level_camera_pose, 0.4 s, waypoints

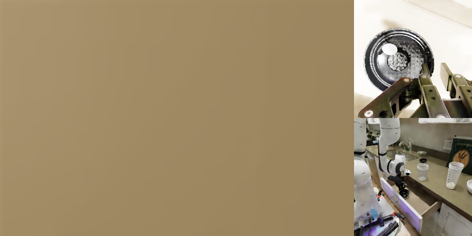R -69 808 1200, -7 100 -5, -80 -3 60, 23. Camera 882, 0 44 90, 100 0 0
R483702550493600495420497560023

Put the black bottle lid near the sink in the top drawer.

R482697550493600495420497560022
